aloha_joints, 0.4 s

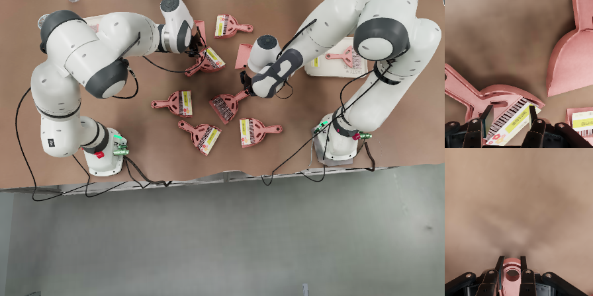R joints 50 14 12 -151 18 168 104, 203 -137 19, -7 12 -99, -86 -51 0, 24. L joints -87 29 36 -124 -46 155 -92, 407 77 69, 11 -20 -97, 97 -20 15, 50. Camera -315 8 1161, 22 -1 -98, -7 -100 -1
[-1.510, 0.503, 0.636, -2.168, -0.809, 2.700, -1.600, 0.57, 0.867, 0.245, 0.205, -2.632, 0.312, 2.935, 1.810, 0.27]

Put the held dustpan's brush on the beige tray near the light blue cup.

[-1.857, 0.546, 0.707, -2.218, -0.971, 2.852, -2.082, 0.56, 0.867, 0.245, 0.205, -2.632, 0.312, 2.935, 1.810, 0.00]
